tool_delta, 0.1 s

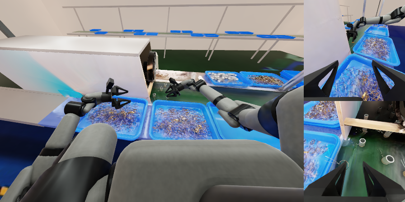R 122 461 518, -81 58 -6, -7 0 100, 43. L -149 352 377, 91 26 33, 34 0 -94, 89. Base. Camera 501, 0 72 69, 100 0 0

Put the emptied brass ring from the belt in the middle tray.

R514495496500501499501 L500500500500500500500 B500500500
